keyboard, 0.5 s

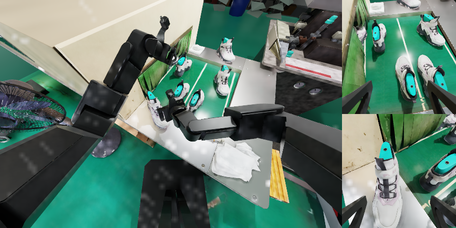R -19 422 288, -41 55 73, 88 1 48, 91. L -12 267 481, 50 61 62, 78 0 -63, 79. Base. Camera 616, 0 87 49, 100 0 0

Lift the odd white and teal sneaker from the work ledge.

R> a23 f14 s11 i3 q2 j2
